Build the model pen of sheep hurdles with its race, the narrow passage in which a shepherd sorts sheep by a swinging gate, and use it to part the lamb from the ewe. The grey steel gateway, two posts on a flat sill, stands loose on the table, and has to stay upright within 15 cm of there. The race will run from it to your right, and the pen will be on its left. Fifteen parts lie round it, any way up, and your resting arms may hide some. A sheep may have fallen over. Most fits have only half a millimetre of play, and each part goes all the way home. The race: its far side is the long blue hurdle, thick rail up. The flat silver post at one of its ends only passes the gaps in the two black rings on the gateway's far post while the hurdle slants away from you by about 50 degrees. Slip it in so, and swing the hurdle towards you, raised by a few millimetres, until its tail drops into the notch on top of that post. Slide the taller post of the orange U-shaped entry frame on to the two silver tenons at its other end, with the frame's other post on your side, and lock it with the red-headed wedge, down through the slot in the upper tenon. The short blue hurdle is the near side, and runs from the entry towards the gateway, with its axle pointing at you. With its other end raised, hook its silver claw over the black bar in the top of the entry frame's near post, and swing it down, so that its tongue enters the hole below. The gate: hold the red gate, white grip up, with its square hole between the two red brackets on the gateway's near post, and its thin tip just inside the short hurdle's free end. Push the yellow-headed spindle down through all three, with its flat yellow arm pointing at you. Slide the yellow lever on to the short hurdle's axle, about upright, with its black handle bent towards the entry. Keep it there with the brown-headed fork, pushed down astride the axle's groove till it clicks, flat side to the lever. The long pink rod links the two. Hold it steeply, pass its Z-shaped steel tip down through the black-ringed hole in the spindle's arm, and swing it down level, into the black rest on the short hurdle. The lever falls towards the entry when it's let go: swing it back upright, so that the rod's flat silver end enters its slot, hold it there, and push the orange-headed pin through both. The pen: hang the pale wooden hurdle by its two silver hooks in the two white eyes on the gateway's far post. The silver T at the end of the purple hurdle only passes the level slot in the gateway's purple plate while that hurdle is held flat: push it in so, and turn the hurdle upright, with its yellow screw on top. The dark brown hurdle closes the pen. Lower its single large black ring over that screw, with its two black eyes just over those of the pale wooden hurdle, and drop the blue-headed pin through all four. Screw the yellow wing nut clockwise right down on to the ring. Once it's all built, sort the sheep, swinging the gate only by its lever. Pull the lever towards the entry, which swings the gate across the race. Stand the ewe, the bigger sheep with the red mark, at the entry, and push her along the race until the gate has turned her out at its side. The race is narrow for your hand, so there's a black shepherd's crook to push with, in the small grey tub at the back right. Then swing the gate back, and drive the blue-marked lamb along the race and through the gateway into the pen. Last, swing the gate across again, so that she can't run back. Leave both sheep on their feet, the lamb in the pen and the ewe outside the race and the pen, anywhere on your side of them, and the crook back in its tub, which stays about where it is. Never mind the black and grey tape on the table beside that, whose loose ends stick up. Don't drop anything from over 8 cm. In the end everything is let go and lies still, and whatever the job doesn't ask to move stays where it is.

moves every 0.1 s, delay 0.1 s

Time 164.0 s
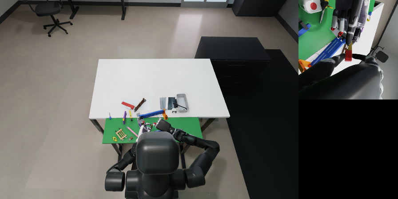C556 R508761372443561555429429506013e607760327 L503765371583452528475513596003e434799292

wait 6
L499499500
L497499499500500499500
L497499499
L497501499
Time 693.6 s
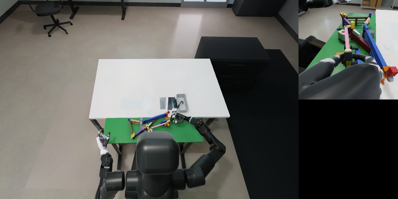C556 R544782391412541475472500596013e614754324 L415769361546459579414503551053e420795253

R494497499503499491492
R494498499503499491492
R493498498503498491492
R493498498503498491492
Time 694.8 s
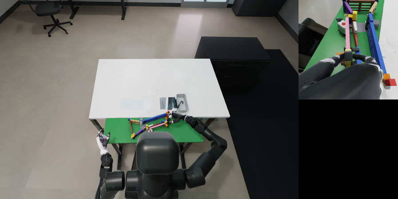C556 R537781389428565477469500595013e614746329 L415769361546459579414503551054e420795253

R500500500500500500520
R500500500500500500520
R500500500500500500513
R500500500
hold
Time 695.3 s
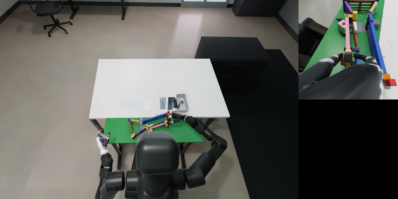C556 R537781389428565477469500595022e614746329 L415769361546459579414503551054e420795253

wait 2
R504493501
R508485502499499500500
R510480503
R511477506
R507485504
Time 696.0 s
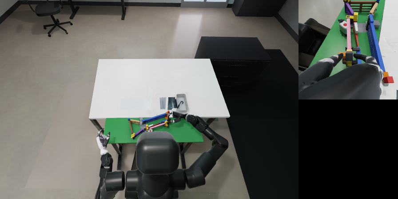C556 R540777390429566475468501595022e615743329 L415769361546459579414503551054e420795253

R503492502
R500497500
R499498500
R499498500
R499498500
hold
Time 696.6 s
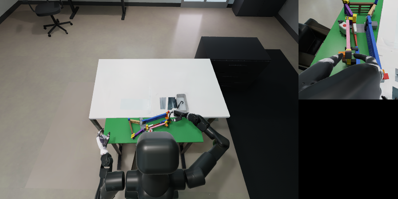C556 R541774390429566476468501595022e616741329 L415769361546459579414503551054e420795253

hold
hold
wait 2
R511504501504499497524
R523507503508497493524
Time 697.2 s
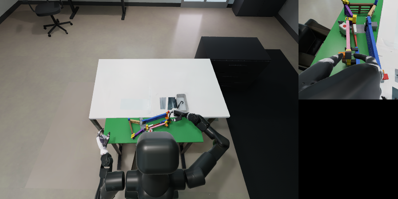C556 R541774391428565476468501595022e616741329 L415769361546459579414503551054e420795253

R533511508513496488513
R536513510516495486500
R532514510518494485500
R530514510518494484500
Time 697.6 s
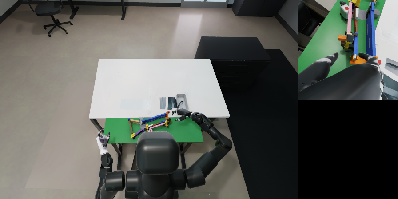C556 R551776394441580486459486590043e619739326 L415769361546459579414503551054e420795253

R526515509518493483500
R523514509519493483500
R519514509519492484500
R517515508518492484500
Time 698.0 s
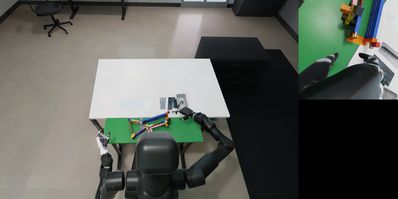C556 R561780399462592506445472579043e621738325 L415769361546459579414503551054e420795253

R514516508518492484500
R512516508518492484500
R509516508518492484500
R508517508518492484500
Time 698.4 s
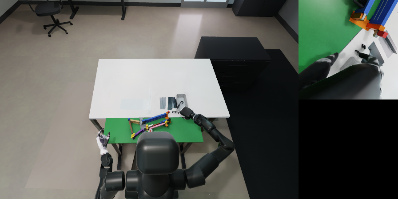C556 R566784403480594527432467565043e621738324 L415769361546459579414503551054e420795253

R505516508518492485500
R503517508518492485500
R501517509518492485500
R500518508518492485500
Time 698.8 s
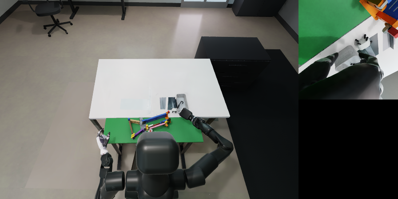C556 R569789408498584554416469545043e620742323 L415769361546459579414503551054e420795253

R497517508518492485500
R495518508518492484500
R491518509519492484500
R488518508519492485500
